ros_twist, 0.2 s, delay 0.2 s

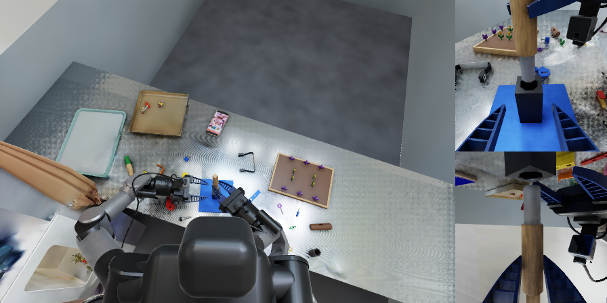R 353 -4 192, 70 67 -25, -69 73 0, 24. L 358 49 86, -2 -97 -26, -100 3 0, 57. Camera 30 -36 1193, 43 -1 -90, 1 -100 2

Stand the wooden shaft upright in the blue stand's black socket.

right_twist: {linear: {x: 0.000, y: 0.000, z: -0.005}, angular: {x: 0.00, y: 0.00, z: 0.00}}
right_gripper: {position: 0.000}
left_twist: {linear: {x: 0.000, y: 0.000, z: 0.000}, angular: {x: 0.00, y: 0.00, z: 0.00}}
left_gripper: {position: 0.057}
